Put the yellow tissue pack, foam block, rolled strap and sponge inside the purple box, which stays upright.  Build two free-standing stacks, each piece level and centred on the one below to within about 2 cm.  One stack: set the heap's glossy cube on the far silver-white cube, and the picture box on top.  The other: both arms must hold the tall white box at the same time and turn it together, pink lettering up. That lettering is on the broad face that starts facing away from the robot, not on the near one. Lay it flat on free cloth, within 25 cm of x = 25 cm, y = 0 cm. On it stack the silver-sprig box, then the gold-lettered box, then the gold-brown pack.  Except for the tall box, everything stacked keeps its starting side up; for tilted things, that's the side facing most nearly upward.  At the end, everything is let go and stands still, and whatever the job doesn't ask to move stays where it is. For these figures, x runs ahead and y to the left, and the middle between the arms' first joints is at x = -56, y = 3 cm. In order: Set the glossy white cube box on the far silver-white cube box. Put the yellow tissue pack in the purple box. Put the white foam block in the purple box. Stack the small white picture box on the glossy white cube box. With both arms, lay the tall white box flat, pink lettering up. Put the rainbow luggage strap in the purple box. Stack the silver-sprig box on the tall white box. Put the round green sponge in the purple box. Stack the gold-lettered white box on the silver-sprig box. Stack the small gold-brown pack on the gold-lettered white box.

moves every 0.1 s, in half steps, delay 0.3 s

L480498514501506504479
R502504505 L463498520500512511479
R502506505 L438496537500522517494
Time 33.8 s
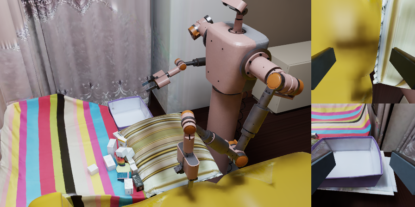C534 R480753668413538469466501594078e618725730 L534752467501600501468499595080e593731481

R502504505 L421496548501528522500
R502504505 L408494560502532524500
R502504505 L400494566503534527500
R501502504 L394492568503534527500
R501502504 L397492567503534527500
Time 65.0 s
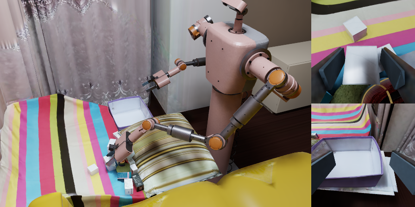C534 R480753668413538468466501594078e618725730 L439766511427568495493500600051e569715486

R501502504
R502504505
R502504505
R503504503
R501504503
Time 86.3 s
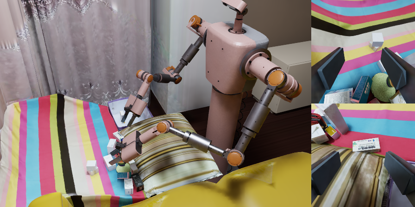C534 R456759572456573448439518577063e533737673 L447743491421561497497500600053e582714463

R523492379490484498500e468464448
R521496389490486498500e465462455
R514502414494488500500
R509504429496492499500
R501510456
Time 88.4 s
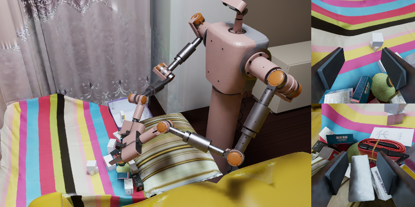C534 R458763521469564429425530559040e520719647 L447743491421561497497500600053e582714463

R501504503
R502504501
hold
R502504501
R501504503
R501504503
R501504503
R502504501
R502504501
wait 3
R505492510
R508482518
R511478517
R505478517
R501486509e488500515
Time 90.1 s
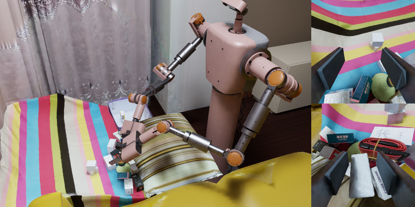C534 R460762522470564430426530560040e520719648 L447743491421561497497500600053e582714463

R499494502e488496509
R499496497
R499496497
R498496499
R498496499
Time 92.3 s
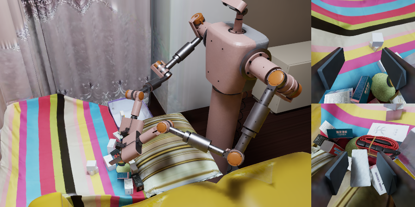C534 R459761524477570432423529556040e515715647 L447743491421561497497500600053e582714463

R503516492505496498500
R504516495
R506514496
R503508497
hold
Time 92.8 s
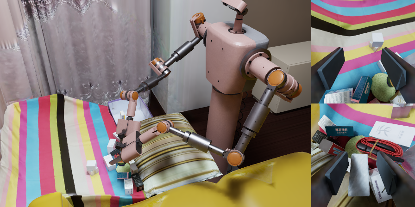C534 R458764522484575435421529554040e513708641 L447743491421561497497500600053e582714463

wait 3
R505502498
R510506495
R506504496
hold
hold
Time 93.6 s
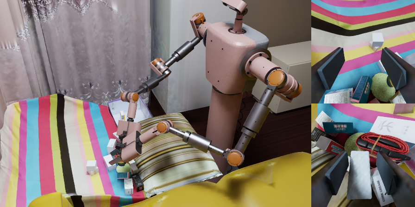C534 R459765522484575435421530553040e514708641 L447743491421561497497500600053e582714463

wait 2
R500500500500500500495
R500500500500500500495
R500500500500500500492
R500500500500500500492
R500500500500500500492
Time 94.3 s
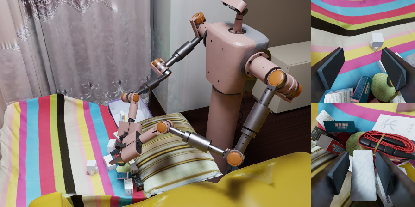C534 R460765521484574435421530553035e514708640 L447743491421561497497500600053e582714463

R500498500500500500492
R499500502500500500492
R500500500500500500492
R500500500500500500495
R500500500500500500495
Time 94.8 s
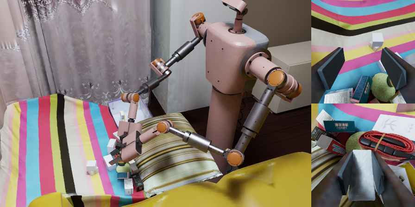C534 R460765521484574435421530553023e514708640 L447743491421561497497500600053e582714463

R500500500500500500506
hold
hold
hold
R506480502
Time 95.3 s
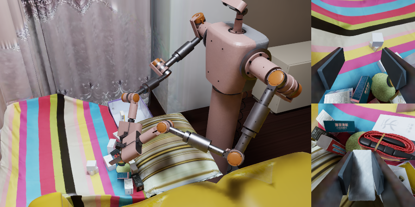C534 R460765521484574435421530553023e514708641 L447743491421561497497500600053e582714463

R511460506
R508428520
R505404534501502503500
R491436578504506508500
R484470613504506512500
R481496629504508512500
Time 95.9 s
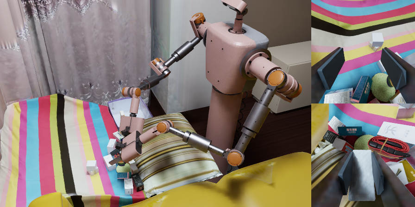C534 R463755523485575435421530554023e512710645 L447743491421561497497500600053e582714463

R479512635507510511500
R480514635507510511500
R481514634507510511500e522546597
R480512635507510511500e526542597
R481512634505510508500
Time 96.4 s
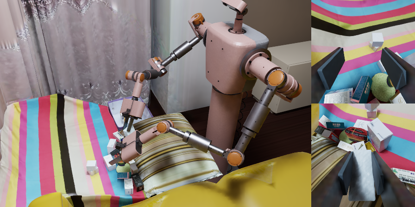C534 R459749555472575440423520561023e509721671 L447743491421561497497500600053e582714463

R481512634505510510500
R480512635507510511500
R483514634507510509500
R482516636507510509500
R484546620505508508500e556516593
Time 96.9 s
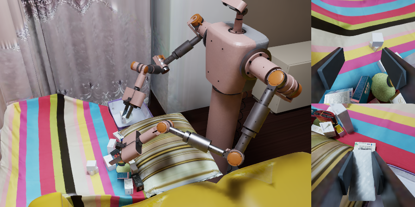C534 R454752590460575447427509568023e516729697 L447743491421561497497500600053e582714463

R488576604505508508500e568520582
R491606571502506505500
R498626542502502501500
R502620524
R503608516503502499500
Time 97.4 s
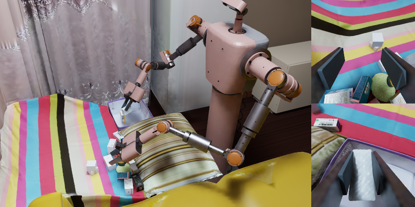C534 R449766618450573454432501574023e526733718 L447743491421561497497500600053e582714463

R503588510
R503572503e526514488
R502550501e519512488
R503534499
R502516501
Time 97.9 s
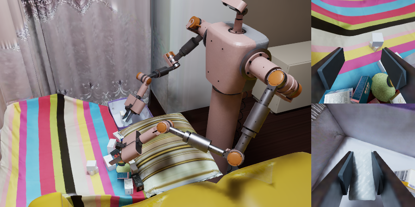C534 R449791621450574455433499574023e535736722 L447743491421561497497500600053e582714463

R502504501
hold
hold
R500500500500500500522 L508506520495506496500
R500500500500500500522 L515512540490510492500
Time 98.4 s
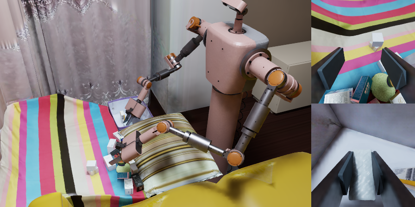C534 R450796622450575455433500574023e537737720 L447743491421561497497500600053e582714464

R498480499500500500508 L530524569485516488500
R500460500 L540532593480522486500
R503432499 L545536610476526483500e485526552
R501406496499498502500 L549538616475528480500e483532570
R508388496497492503500 L546534613481524482500
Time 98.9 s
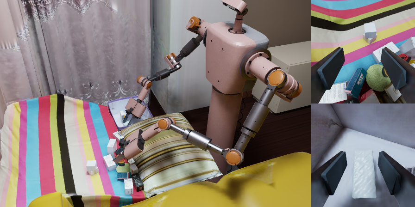C534 R451793621451575455433500574045e536737721 L454749503426567499508511599053e580715467

R517382495496488505500 L542534600480524484500
R519388494496488505500e484486513 L530528581483520488500e491526567
R518398496496488505500e484488509 L520528561487514489500e500534575
R515416495495490502500 L505524534496504494500
R510432497497492503500 L491520514
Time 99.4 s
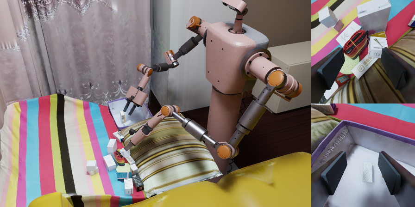C534 R454766620453573450428500569045e531733724 L464757529437577499534529590053e576719479

R507454498 L491512501
R504470499 L496504499e511516521
R503486499 Le511516521
R500494500
hold
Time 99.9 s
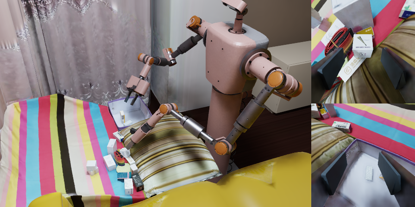C534 R457751619454571446424500565045e528731725 L464762533439579499537530588053e575722488

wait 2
L493514502501502504500
L486528503501502509500
L480536503500502506500
L477538500
L480530497e500506523
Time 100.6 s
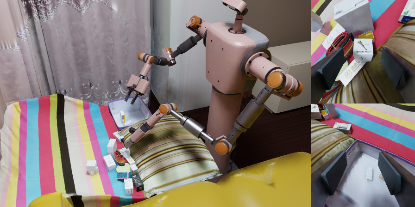C534 R457750619454571446424500565045e527731725 L463762534437577500536530588053e577724491

L483522500e500506523
L491512501
L497504501
hold
hold
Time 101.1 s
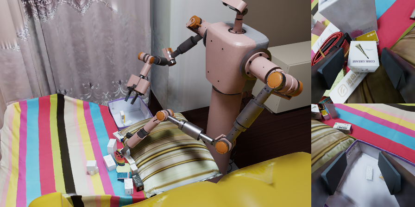C534 R457750619454571446424500565045e527731725 L458771533436577499536531588053e577726494

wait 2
L500500500500500500495
L500500500500500500495
L500500500500500500492
L500500500500500500492
L500500500500500500492
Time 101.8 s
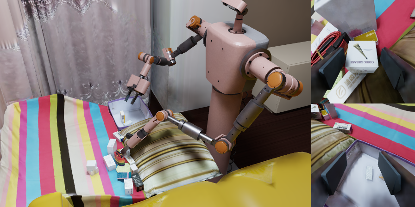C534 R457750619454571446424500565045e527731725 L458770534436576500536531588050e577726494

L500500500500500500492
L500500500500500500492
L500500500500500500492
L500500500500500500495
L500500500500500500495
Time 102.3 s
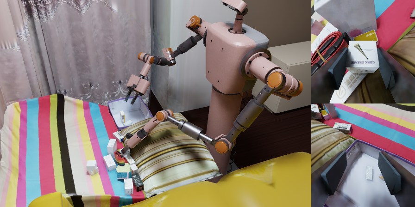C534 R457750619454571446424500565045e527731725 L458770534436576500536531588039e577726494

L500500500500500500506
hold
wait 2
L503478503
L507456509
L492422499505496504500
